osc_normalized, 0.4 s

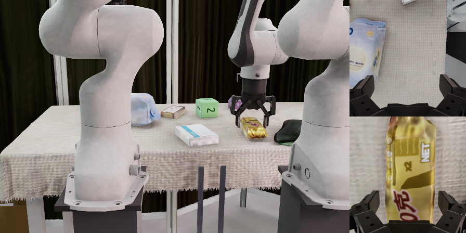R 355 -161 29, 0 0 -100, -5 -100 0, 77. L 336 249 307, 1 -2 -100, -100 -1 -1, 85. Camera -817 114 375, 97 -2 -26, -2 -100 0

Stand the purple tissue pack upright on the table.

[0.055, 0.145, 0.340, 0.096, 0.073, -0.189, 0.26, 0.000, 0.000, 0.000, 0.000, 0.000, 0.000, -1.00]
